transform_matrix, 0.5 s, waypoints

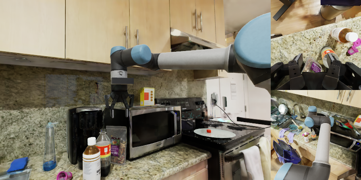R 670 15 217, 0 0 -100, 68 73 0, 54. Camera 308 526 296, 48 -88 5, -88 -48 -2
matrix: -0.734 0.679 -0.002 0.670 0.679 0.734 -0.001 0.015 0.001 -0.002 -1.000 0.217; gripper: 0.054

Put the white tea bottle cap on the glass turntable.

matrix: -0.667 0.745 -0.003 0.726 0.745 0.667 -0.001 0.131 0.001 -0.003 -1.000 0.172; gripper: 0.062
